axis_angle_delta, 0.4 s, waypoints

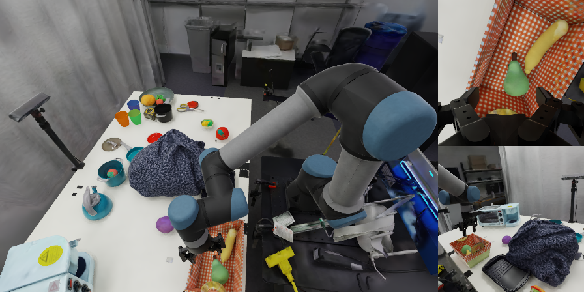R 384 317 149, -17 5 -98, -91 -38 14, 77. Camera 316 527 910, 8 -68 -73, -99 -12 0

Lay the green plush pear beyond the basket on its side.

position: -4.2 2.1 -8.6; rotation: 0.94 0.21 0.27 9.9; gripper: 7.7
